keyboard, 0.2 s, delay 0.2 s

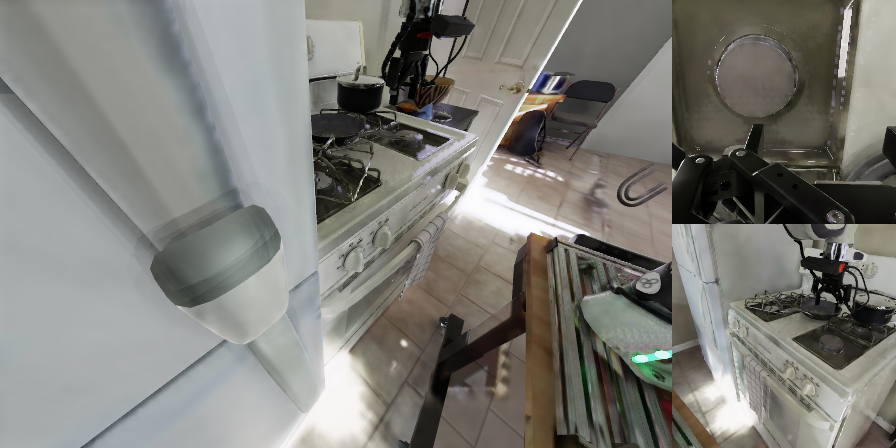R 192 164 668, 2 100 0, -72 1 -70, 88. Camera 276, 2 70 72, 100 -2 0

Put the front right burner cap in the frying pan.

> d6 f31 w13 x1
